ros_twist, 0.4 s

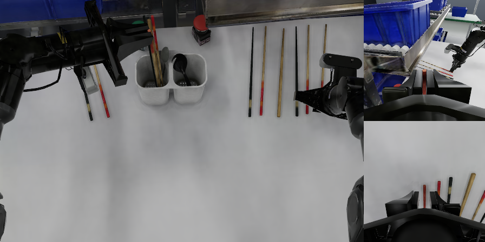R 471 -348 35, 26 -3 -96, 15 99 1, 20. L 504 39 293, 36 -89 -28, -92 -39 4, 4. Camera 108 -30 1019, 31 0 -95, 1 -100 0

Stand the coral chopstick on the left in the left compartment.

right_twist: {linear: {x: 0.000, y: 0.000, z: 0.000}, angular: {x: 0.00, y: 0.00, z: 0.00}}
right_gripper: {position: 0.019}
left_twist: {linear: {x: 0.018, y: -0.001, z: -0.073}, angular: {x: 0.00, y: 0.08, z: 0.00}}
left_gripper: {position: 0.000}
